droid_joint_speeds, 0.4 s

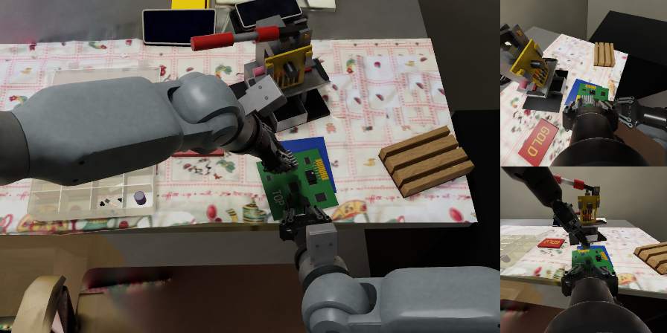R joints -4 46 -73 114 79 13 68, 500 -100 16, 85 5 -53, 5 -100 -2, 16. L joints 137 72 -85 -83 -97 29 9, 548 -88 77, 18 -47 -86, -93 -38 1, 34. Camera 111 13 876, 47 -3 -88, -7 -100 0

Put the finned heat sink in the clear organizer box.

[0.00, 0.00, 0.00, 0.00, 0.00, 0.00, 0.00, 0.84, -0.09, -0.23, 0.08, -0.29, -0.39, -0.05, -0.49, 1.00]
